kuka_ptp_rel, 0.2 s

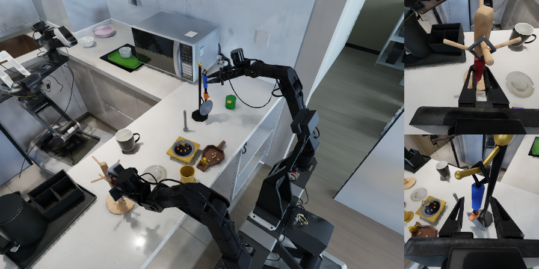R joints -2 122 -109 11 32 -8, 554 -252 283, 77 52 -37, 52 -85 -10, 44. L joints 12 109 -67 -21 -12 7, 503 407 215, 91 0 -40, -3 -100 -5, 16. Camera -49 611 996, 41 -55 -73, -80 -60 1

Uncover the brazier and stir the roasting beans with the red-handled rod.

R: PTP_REL {A1 -1.38, A2 -5.05, A3 5.72, A4 0.11, A5 0.79, A6 -0.73}
R: GRIP(44.0)
L: PTP_REL {A1 -0.33, A2 2.26, A3 -1.54, A4 -0.73, A5 0.32, A6 -0.15}
L: GRIP(0.0)
